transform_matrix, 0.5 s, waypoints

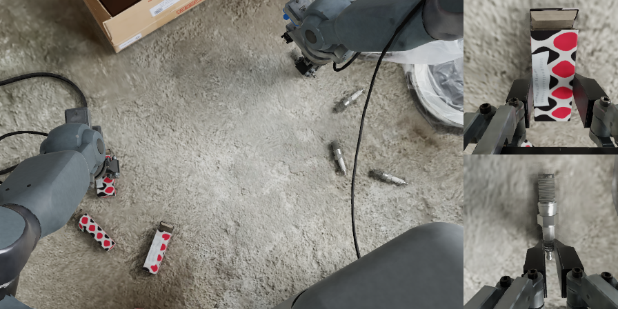R 439 -270 13, 0 0 -100, 18 -98 0, 10. L 449 212 15, 0 0 -100, -36 -93 0, 33. Camera 140 84 1476, 15 -8 -99, -48 -88 0
right matrix: 0.984 0.178 0.004 0.439 0.178 -0.984 -0.002 -0.270 0.003 0.003 -1.000 0.013; gripper: 0.010
left matrix: 0.932 -0.362 0.001 0.449 -0.362 -0.932 0.000 0.212 0.001 -0.001 -1.000 0.015; gripper: 0.033

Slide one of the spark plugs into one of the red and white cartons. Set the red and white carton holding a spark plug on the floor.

right matrix: 0.981 0.192 0.003 0.436 0.192 -0.981 -0.003 -0.251 0.002 0.004 -1.000 0.046; gripper: 0.005
left matrix: 0.932 -0.362 0.001 0.447 -0.362 -0.932 0.001 0.209 0.001 -0.001 -1.000 0.028; gripper: 0.029
